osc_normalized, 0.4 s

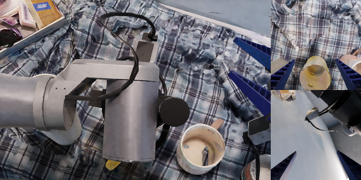R 426 -106 303, 28 93 25, -83 10 54, 102. L 386 35 119, 37 1 -93, -1 -100 -2, 103. Camera 142 -5 871, 34 7 -94, 19 -98 0

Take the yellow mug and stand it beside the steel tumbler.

[0.000, 0.000, 0.000, 0.000, 0.000, 0.000, -1.00, 0.278, 0.002, 0.212, -0.024, 0.095, -0.005, -0.99]
